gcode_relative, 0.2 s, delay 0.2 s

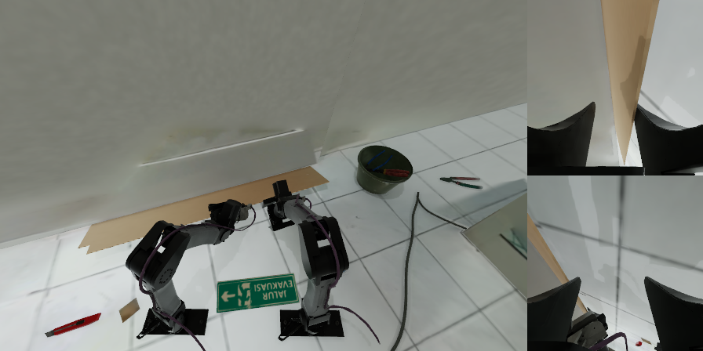R 389 -86 62, 37 16 -91, -86 -32 -41, 87. L 404 161 82, 79 30 -54, -52 -15 -84, 51. Camera -85 -64 895, 65 0 -76, 1 -100 1

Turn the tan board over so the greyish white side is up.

T1 G91 G1 X-0.1 Y0.1 Z-1.2 A0.1 B0.3 C0.2 S87.0
T2 G91 G1 X0.5 Y0.2 Z1.8 A0.2 B0.0 C0.0 S49.6
